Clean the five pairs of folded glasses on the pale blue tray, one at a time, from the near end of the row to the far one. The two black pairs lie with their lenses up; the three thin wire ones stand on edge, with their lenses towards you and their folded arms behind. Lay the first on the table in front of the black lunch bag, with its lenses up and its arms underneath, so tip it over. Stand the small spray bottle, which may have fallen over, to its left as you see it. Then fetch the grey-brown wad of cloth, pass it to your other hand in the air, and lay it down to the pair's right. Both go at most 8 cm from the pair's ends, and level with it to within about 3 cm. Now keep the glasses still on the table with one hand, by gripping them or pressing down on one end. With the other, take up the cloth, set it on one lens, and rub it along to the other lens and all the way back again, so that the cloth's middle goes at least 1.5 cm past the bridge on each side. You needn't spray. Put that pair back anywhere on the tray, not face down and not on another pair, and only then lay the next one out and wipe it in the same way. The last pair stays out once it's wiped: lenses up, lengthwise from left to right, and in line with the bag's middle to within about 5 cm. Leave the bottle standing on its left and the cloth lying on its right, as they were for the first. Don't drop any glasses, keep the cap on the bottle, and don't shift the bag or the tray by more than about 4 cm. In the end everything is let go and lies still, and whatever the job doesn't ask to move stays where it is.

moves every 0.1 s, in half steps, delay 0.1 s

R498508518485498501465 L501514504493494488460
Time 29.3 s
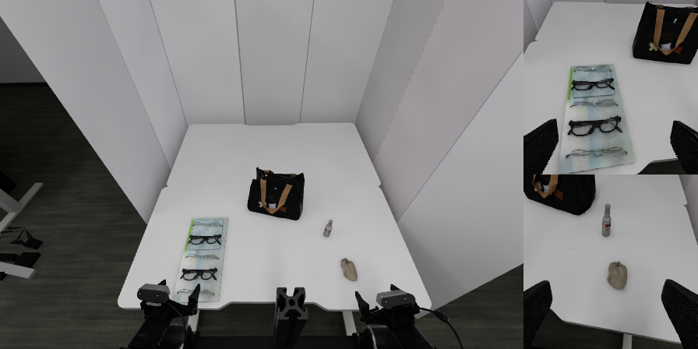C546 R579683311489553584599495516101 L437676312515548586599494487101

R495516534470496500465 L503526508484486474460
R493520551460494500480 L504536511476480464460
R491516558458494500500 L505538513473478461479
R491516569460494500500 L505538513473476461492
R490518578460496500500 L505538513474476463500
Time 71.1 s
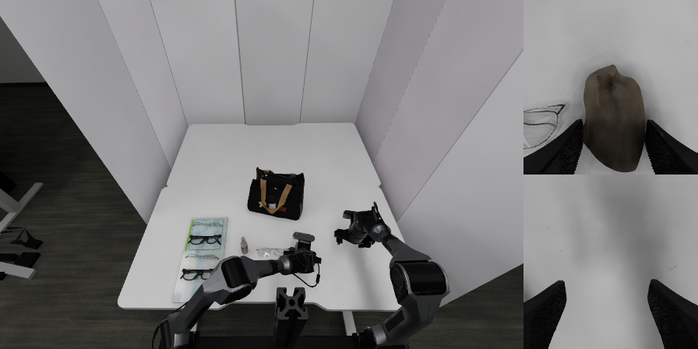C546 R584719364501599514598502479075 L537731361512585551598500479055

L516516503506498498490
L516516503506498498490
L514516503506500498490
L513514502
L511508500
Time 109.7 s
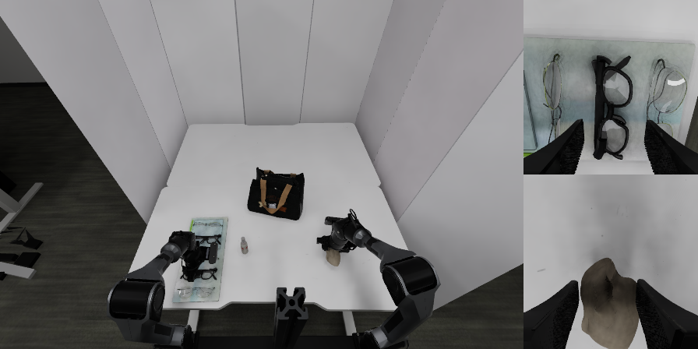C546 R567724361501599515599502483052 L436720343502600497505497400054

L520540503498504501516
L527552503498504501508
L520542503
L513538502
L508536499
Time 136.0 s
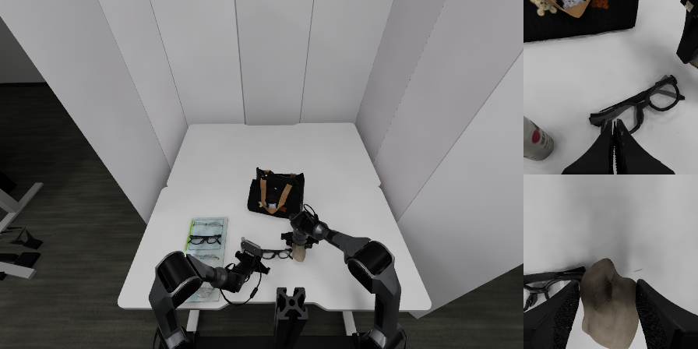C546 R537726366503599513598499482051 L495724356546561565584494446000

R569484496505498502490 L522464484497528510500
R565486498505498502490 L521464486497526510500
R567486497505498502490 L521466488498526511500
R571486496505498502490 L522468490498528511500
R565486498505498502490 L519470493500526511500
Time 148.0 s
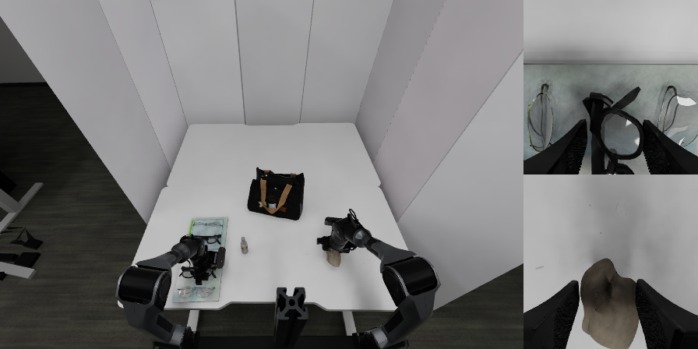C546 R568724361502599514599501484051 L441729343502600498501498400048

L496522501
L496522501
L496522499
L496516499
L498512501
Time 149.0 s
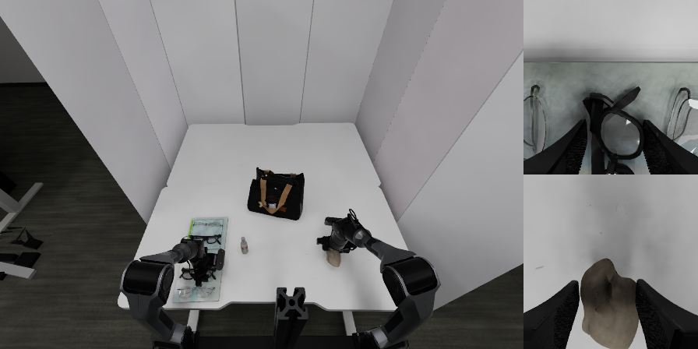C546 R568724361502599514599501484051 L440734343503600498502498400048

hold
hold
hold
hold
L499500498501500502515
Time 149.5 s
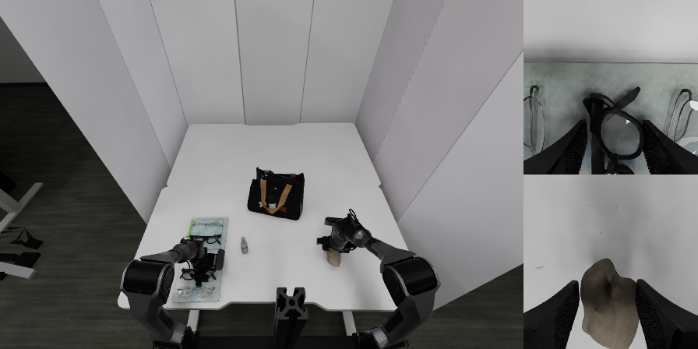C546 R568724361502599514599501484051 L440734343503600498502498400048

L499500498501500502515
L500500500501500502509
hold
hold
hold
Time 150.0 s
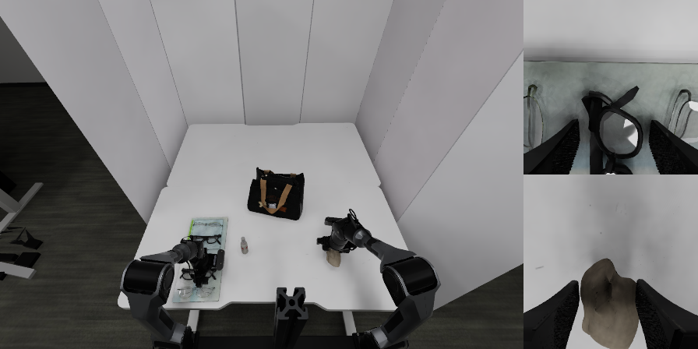C546 R568724361502599514599501484051 L440734343503600498503498400062

L501466502
L501434502
L500408500
L501398497
L500430494496454499500
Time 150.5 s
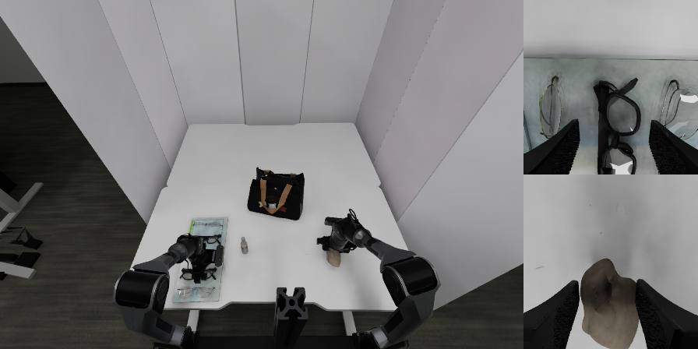C546 R568724361502599514599501484051 L440723344503600500502500400062

L500464494495408498500
L500488494495372498500
L499492498497360497500
L500492500497358497500
L500492500497358497500
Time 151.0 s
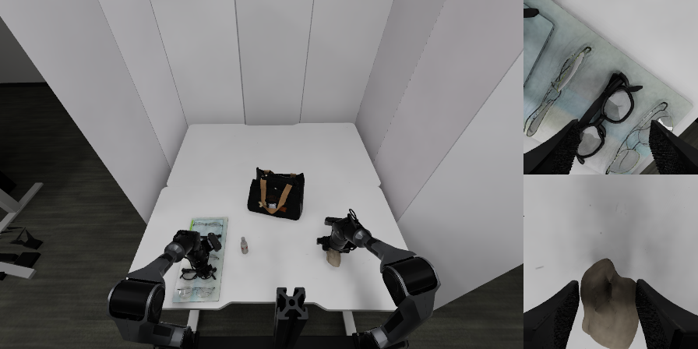C546 R568724361502599514599501484051 L440719343504600500573497432062

L500492500497356499500
L500492500497356499500
L501492502499356498500
L501492502499358498500
L501492502499358498500
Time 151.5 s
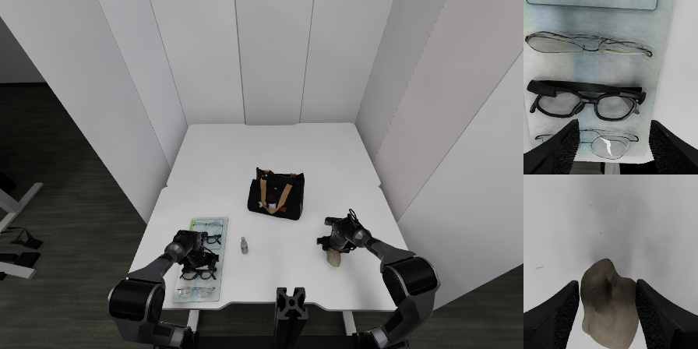C546 R568724361502599514599501484051 L440719343503600502596497528062

L501492502499358498500
L501492515499388498500
L502490529499418498500
L503492539498440501500
L502494540496448499500
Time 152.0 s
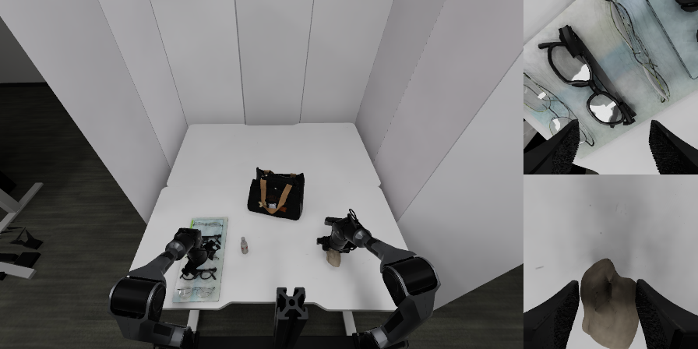C546 R568724361502599514599501484051 L440718346501600503554497584062

L499494539496448499500
L499494539496450501500
L498496524498464501500
L497496522496468501500
L497496520496470501500
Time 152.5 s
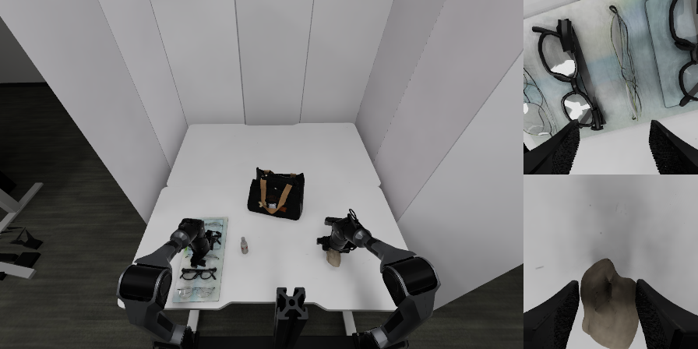C546 R568724361502599514599501484051 L441718353500600502524498597062

L498496524496468501500
L497496514498478501500
L496496512498482501500
L494496513496482501500
L495496517496478501500
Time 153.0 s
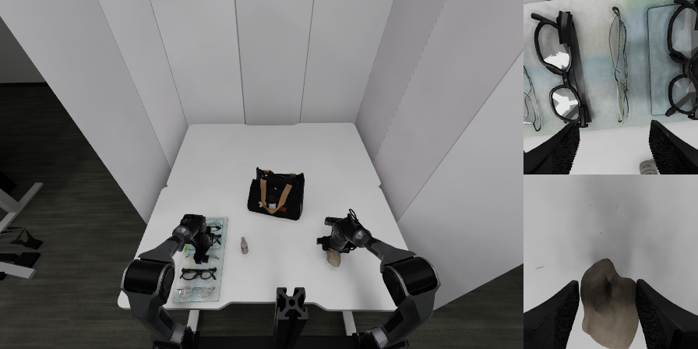C546 R568724361502599514599501484051 L441717357499600502508498600062

L495496517496476501500
L494498513496480501500
L495498508498486501500
L492498503498494501500
L494496500
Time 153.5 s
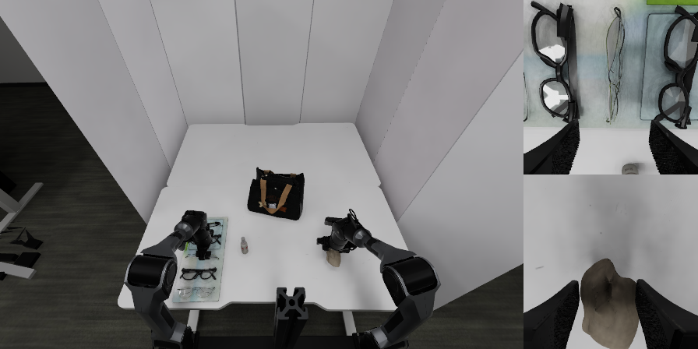C546 R568724361502599514599501484051 L441717360499600501497499600062

L494496500
L496496499
L496496499
L496498499
hold
hold
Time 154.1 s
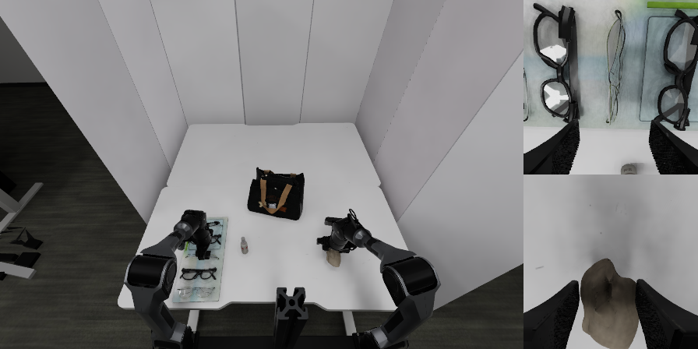C546 R568724361502599514599501484051 L441717360499600501496499600062

hold
hold
L497522499500500500484
L495538498500500500484
L493546498500502500492
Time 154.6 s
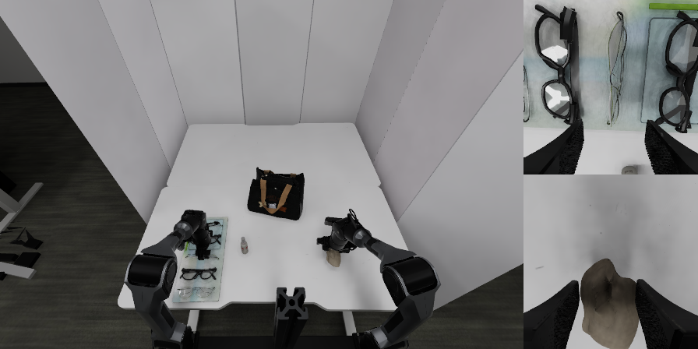C546 R568724361502599514599501484051 L440718359499600499496501600051

L496534499
L498528501
L501526502
L500528500
L500526500
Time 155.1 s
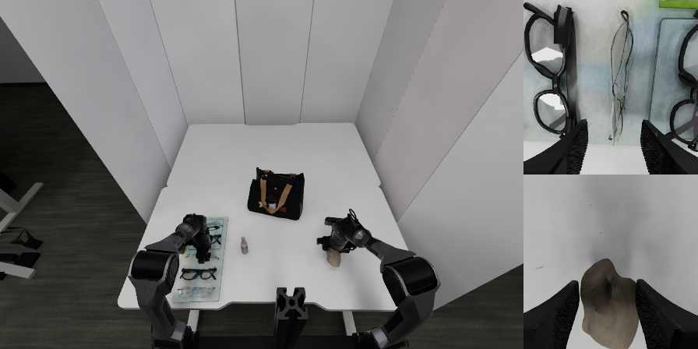C546 R568724361502599514599501484051 L440725359498600499496501600047

L501524502
L501522502
L500522500
L500520500
L500514500
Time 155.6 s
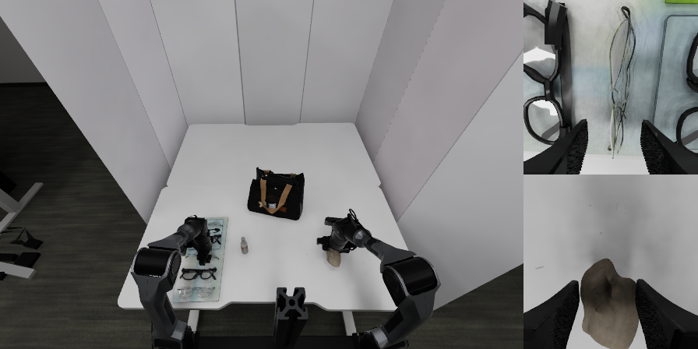C546 R568724361502599514599501484051 L439729359498600499496501600047

L500508500
L500504500
L502504499
hold
hold
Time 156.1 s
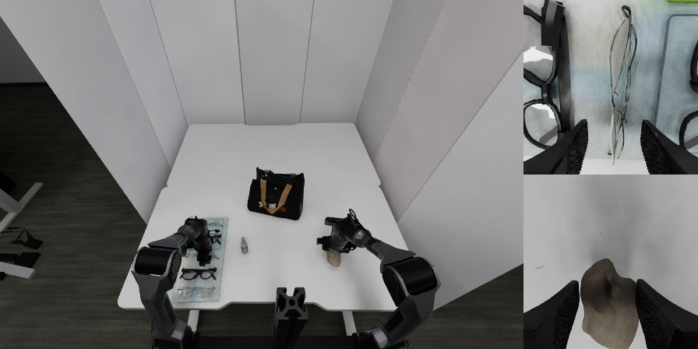C546 R568724361502599514599501484051 L439730359498600499496501600047

hold
hold
hold
L500500500500500500460
L500500500500500500460
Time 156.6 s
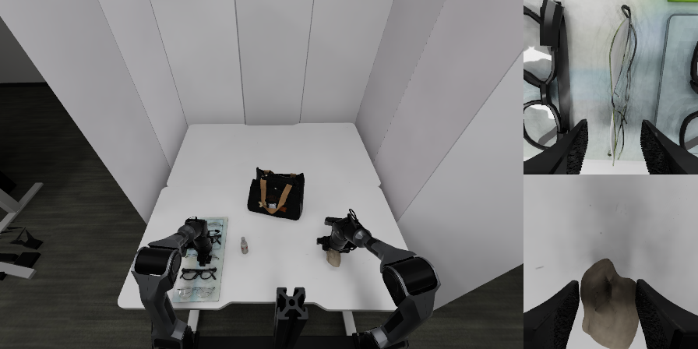C546 R568724361502599514599501484051 L439730359498600500496500600039

L500500500500500500475
L500500500500500500494
hold
hold
hold
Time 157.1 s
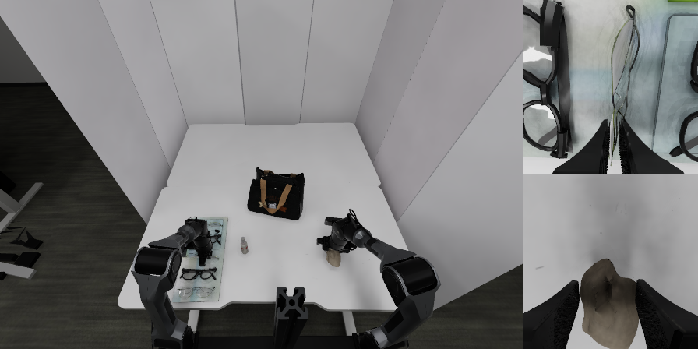C546 R568724361502599514599501484051 L439730359498600500496500600008

L500466500
L500434500
L501406502
L502396499
L501428496500546500500
L498462494498594501500
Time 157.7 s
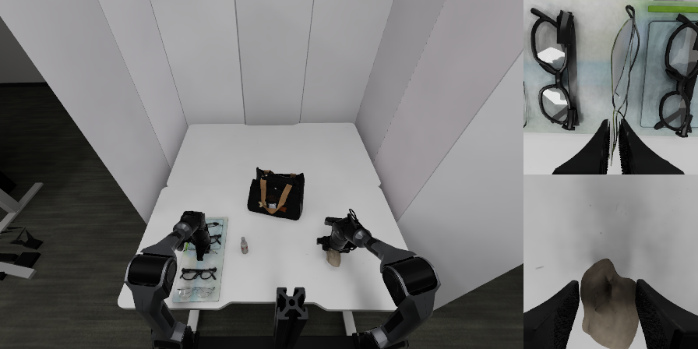C546 R568724361502599514599501484051 L440717360499600501499499600008

L499484496498628501500
L500490500500640500500
L499490503501644502500
L499490503501644502500
L498490501501644502500
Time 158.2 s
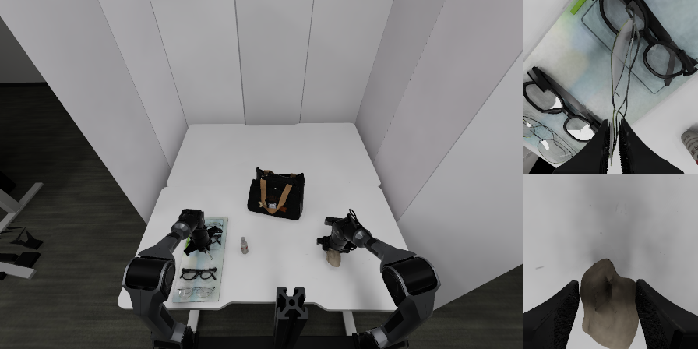C546 R568724361502599514599501484051 L440715359501600500576499565008

L498490501502644499500
L516492479505608507500
L536494457509572514500
L542496451512538515500
L546498451516530514500
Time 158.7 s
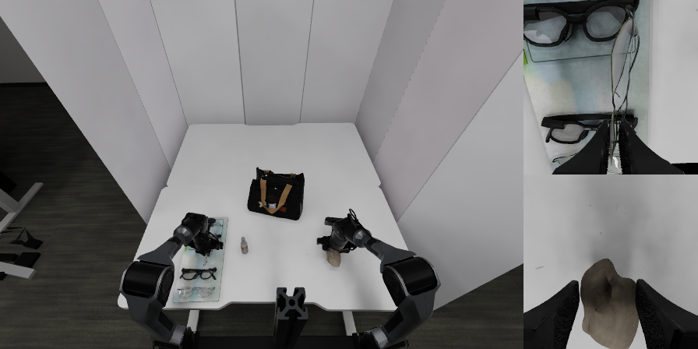C546 R568724361502599514599501484051 L444715353497600501599503487008

L551498452518528515500
L545498460517524513500
L548498462518526515500
L555498459520528514500
L544498469517522511500
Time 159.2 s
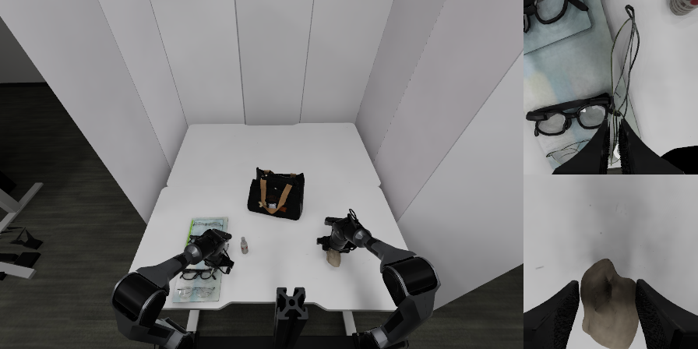C546 R568724361502599514599501484051 L454716342487598512593516467008

L547498472517524513500
L556500471520528514500
L568500476521534518500
L570502481522536520500
L568504495521536522500
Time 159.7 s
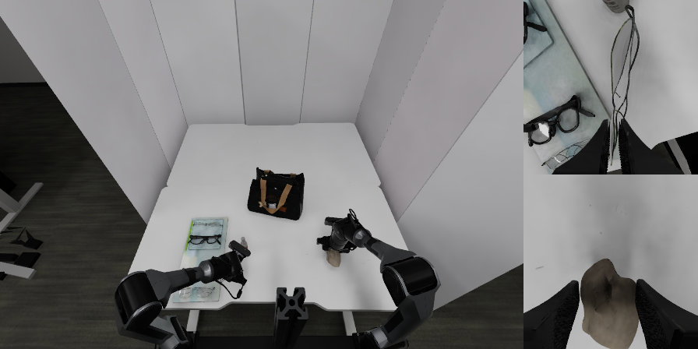C546 R568724361502599514599501484051 L467717336482594528580530448008

L569502507523536522500
L570500524523536522500
L572498534523536522500
L572498546523536522500
L570498553523536522500
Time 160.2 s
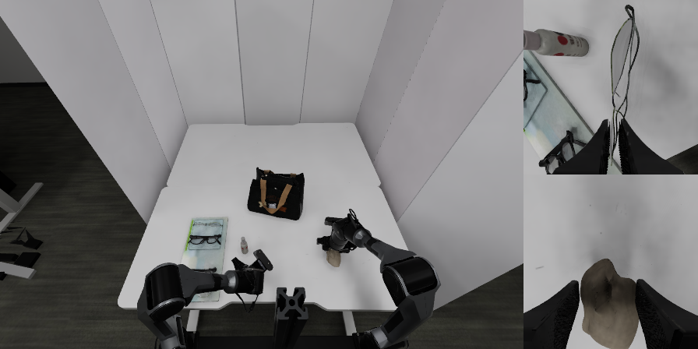C546 R568724361502599514599501484051 L482719339479587546557549434008

L547494543516526515500
L544494546516526515500
L549494554517528517500
L545494550516524514500
L548496557516526514500
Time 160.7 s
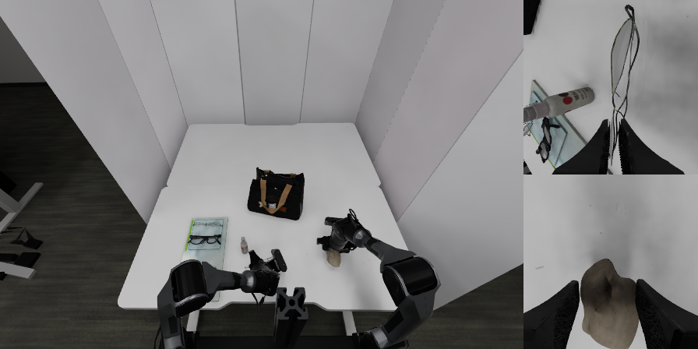C546 R568724361502599514599501484051 L493721348481579558536560429008

L548500563516526514500
L550502563516524514500
L537514550512518509500
L524522538508512505500
L517526528505508502500
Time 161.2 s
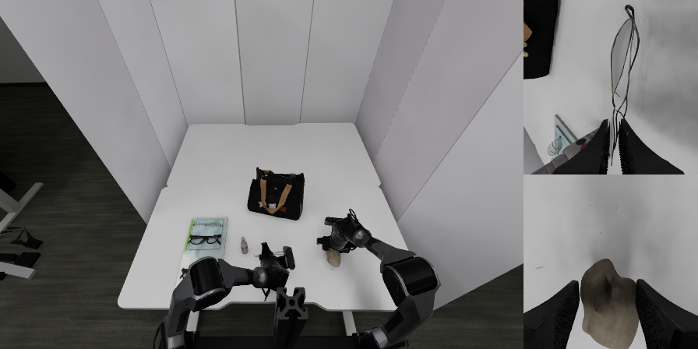C546 R568724361502599514599501484051 L500725357483574566519568429008

L515522524506504500500
L514516521506502498500
L513510519505500496500
L511508517505500496500
L510508516505500496500
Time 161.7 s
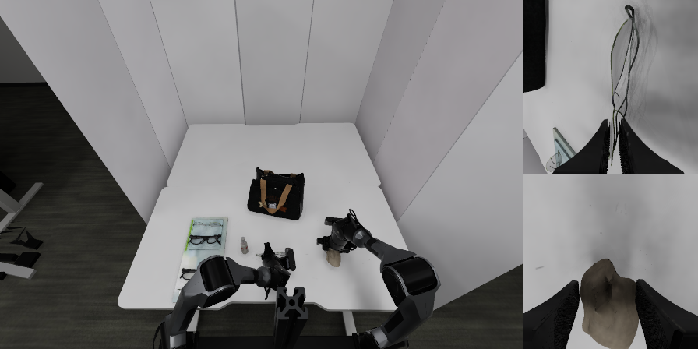C546 R568724361502599514599501484051 L501730360484573567515569429008

L510508516505500496500
L510506516
L509504512
L505502509
L505502507
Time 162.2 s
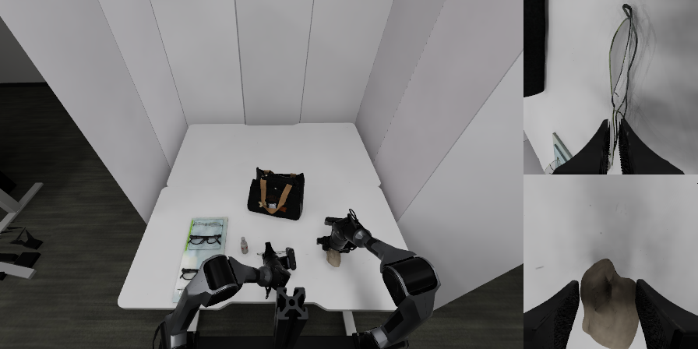C546 R568724361502599514599501484051 L502731361485572568515570430007

L502502506
L502502506
L501500504
hold
hold
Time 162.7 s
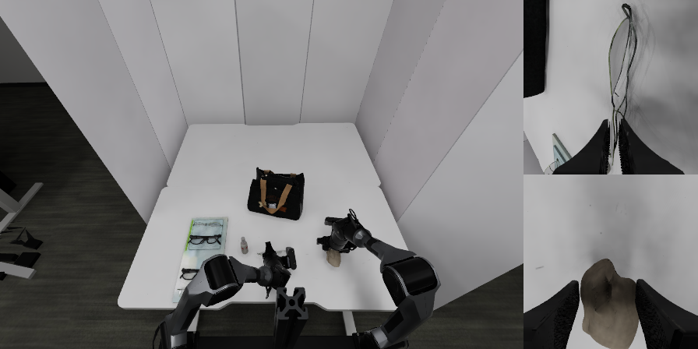C546 R568724361502599514599501484051 L503732362486571568516570430007

hold
L501498502500500500517
L501500502500500500517
L500498500500500500510
L502496499
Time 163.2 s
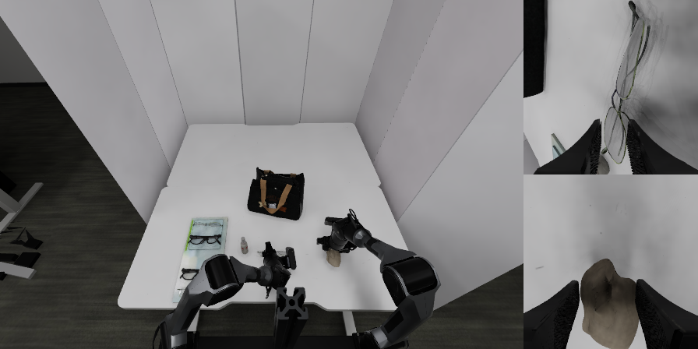C546 R568724361502599514599501484051 L502732362485572568516570430023

L502496499
L502496499
L503470484
L502444470
L502428459
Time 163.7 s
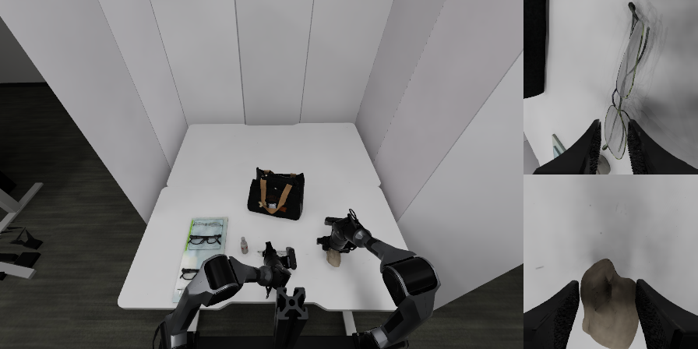C546 R568724361502599514599501484051 L504729361487572569516570430023

L491430458493496492500
L481436460483494483500
L480462469476492475500
L484488474471492472500
L490508478469492468500
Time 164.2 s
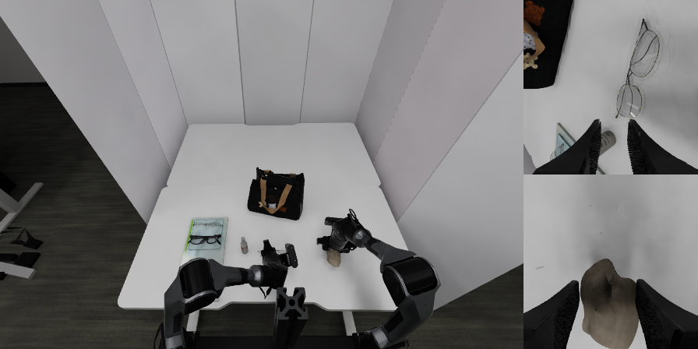C546 R568724361502599514599501484051 L503717355493578563525562426023

L491514480471490466500
L493512481472490463500
L496510482474490463500
L498508482476490462500
L498508482478488461500
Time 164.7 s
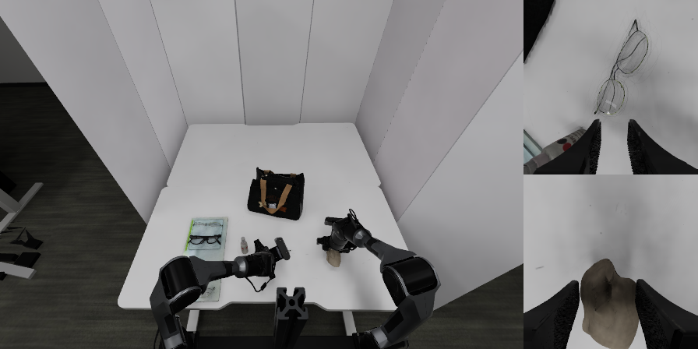C546 R568724361502599514599501484051 L500718353508588547544540419023

L498508484479486461500
L499508485481484458500
L500506487484484457500
L500504487487482458500
L500504489489482457500
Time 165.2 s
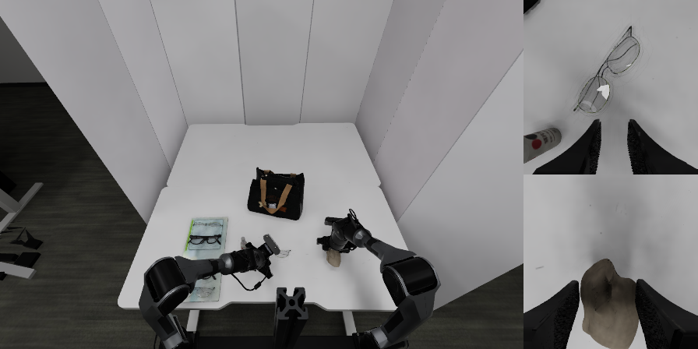C546 R568724361502599514599501484051 L498720351529588537561513422023

L500502494489480457500
L499502496493478458500
L498500501496476459500
L495500504500472460500
L496500508503470461500
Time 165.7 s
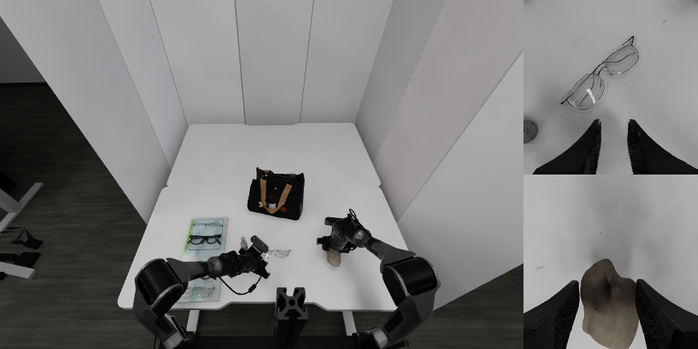C546 R568724361502599514599501484051 L497722349546580538572491432023

R470502498 L495498510507468466500
R439504496 L493498515511470473500
R428506494 L491502516512474479500
R424510491 L490506514514476484500
R424514489 L490506514517476488500
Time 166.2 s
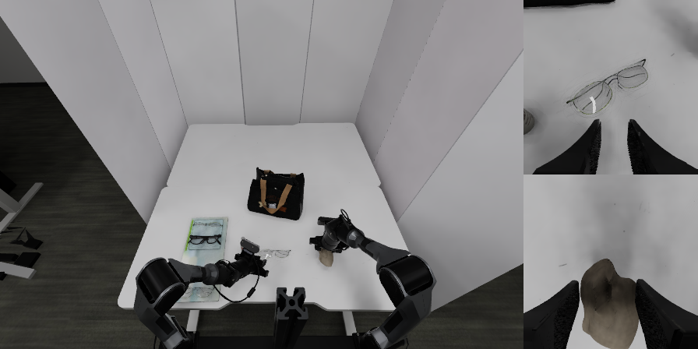C546 R559723361500599516599502484051 L495722351551569551581480445023

R428512490 L488506515517476489500
R438512488 L488506515517478494500
R450512490 L490504512516482498500
R459512492 L489504510515486501500
R468510493 L488504509513488502500
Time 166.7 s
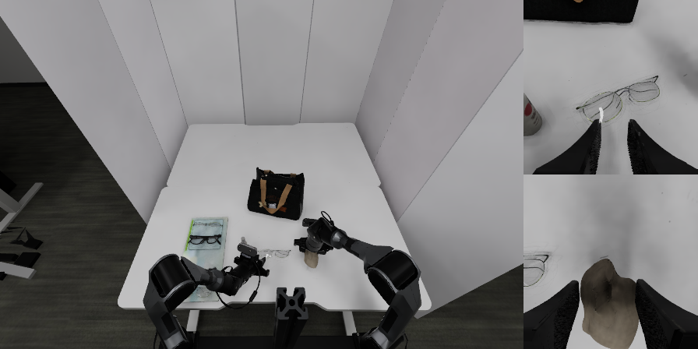C546 R543724360500599516599503484051 L494724354547559566587481455023

R474510492 L489504506511490500500
R480510492 L491504503509492501500
R483510493 L491504503507492502500
R490510495 L492504501505494502500
R496508495 L489506506512490504500
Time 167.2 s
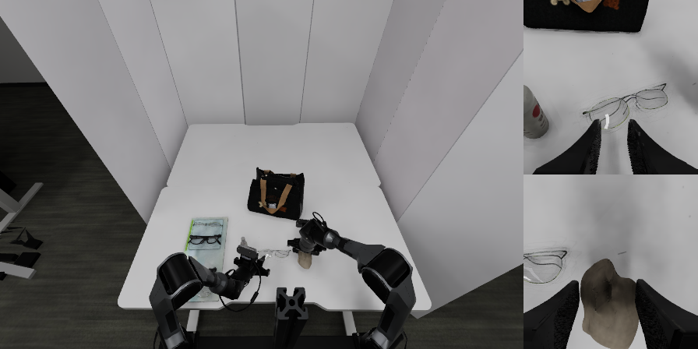C546 R538725359500599516599503483051 L494724355543556571590483459023

R501508496 L487506511519486506500
R502508495 L485506516524482506500
R502508495 L487502511517486505500
R502510495 L490498508510492503500
R502508495 L495496504505496502500
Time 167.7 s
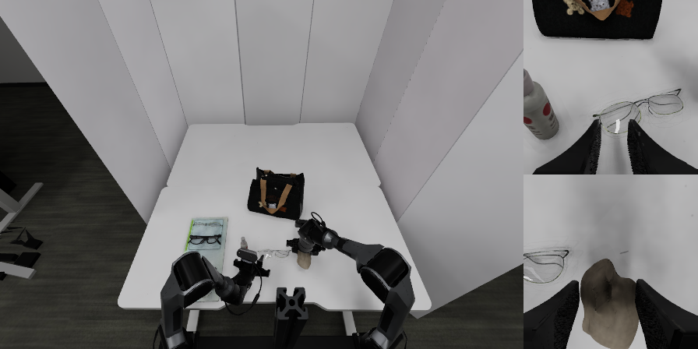C546 R538725359501599516599502483051 L492726356536550579593489464023

R501504497 L499496503
L499496503
L499496503
hold
hold
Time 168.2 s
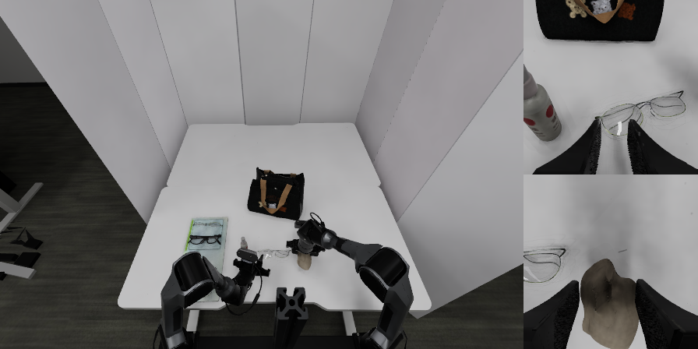C546 R539726359502599515599500484051 L492725357535549580593490465023

hold
hold
L503510514501504502476
L505520526501506502476
L505524532501508504490
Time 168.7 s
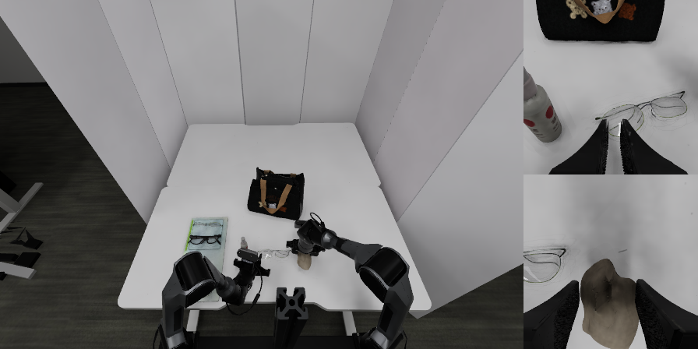C546 R538726359502599515599500484051 L492727358535549580593492464000

L506520530501508502500
L507514525501508502500
L507510519500506500500
L506510517
L505512515500504500500
